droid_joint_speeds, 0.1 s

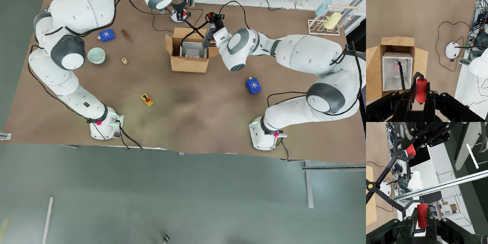R joints 20 -14 26 -138 -135 145 77, 483 -117 400, 93 35 -12, 20 -21 96, 21. L joints -33 9 -18 -96 19 120 -152, 487 46 404, 37 -7 -92, 92 11 37, 22. Camera -317 -10 1201, 26 1 -97, 6 -100 1

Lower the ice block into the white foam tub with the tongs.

[-0.09, -0.10, 0.01, 0.29, 0.55, 0.35, -0.87, 1.00, -0.21, 0.38, -0.03, 0.94, 0.25, -0.80, 0.10, 1.00]
